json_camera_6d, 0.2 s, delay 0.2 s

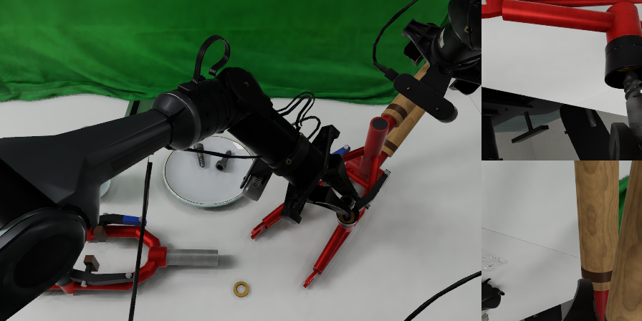R 312 -143 549, 30 4 95, -72 -64 26, 60. L 145 56 488, 73 57 38, 46 -82 35, 20. Camera 536, 3 -67 -75
{"right": {"position": [0.312, -0.143, 0.549], "rotation": [-0.624, 0.765, 0.161, -0.722, -0.643, 0.256], "gripper": 0.060}, "left": {"position": [0.145, 0.056, 0.488], "rotation": [-0.509, 0.083, 0.857, 0.455, -0.819, 0.350], "gripper": 0.020}}

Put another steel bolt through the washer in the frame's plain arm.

{"right": {"position": [0.313, -0.143, 0.549], "rotation": [-0.624, 0.765, 0.160, -0.722, -0.643, 0.256], "gripper": 0.060}, "left": {"position": [0.147, 0.058, 0.493], "rotation": [-0.510, 0.081, 0.856, 0.452, -0.822, 0.347], "gripper": 0.008}}
